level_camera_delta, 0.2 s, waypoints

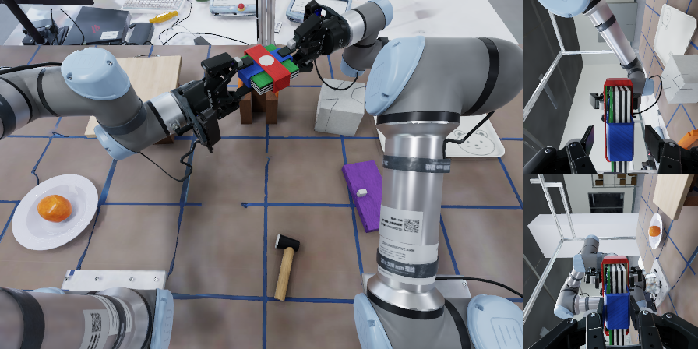R 44 406 527, -82 0 -58, -2 100 2, 30. L -31 406 476, 82 1 58, -1 100 1, 62. Camera 725, -1 87 49, 100 1 0

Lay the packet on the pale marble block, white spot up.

R500500500500500500470 L501500501500500500459
